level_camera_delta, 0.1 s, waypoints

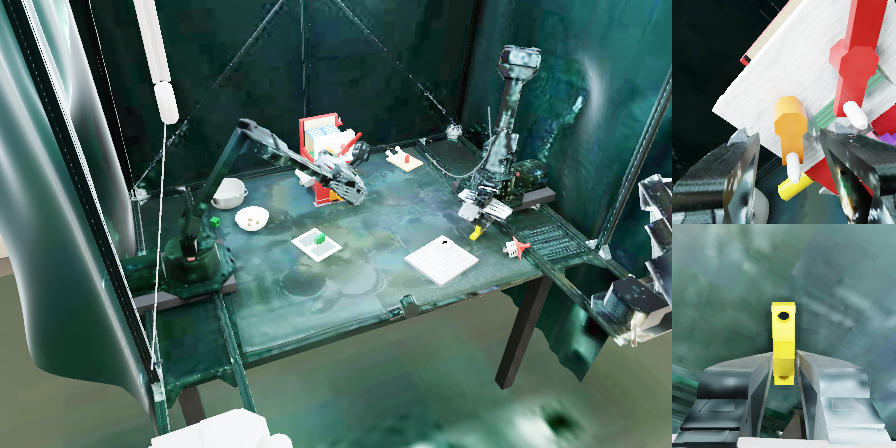R 429 913 1141, 1 100 0, -74 0 68, 13. L -27 751 1262, -39 -1 92, 66 70 28, 43. Camera 936, 0 62 78, 100 0 0

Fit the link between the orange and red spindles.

R499487501499501500487 L505498486499501501501
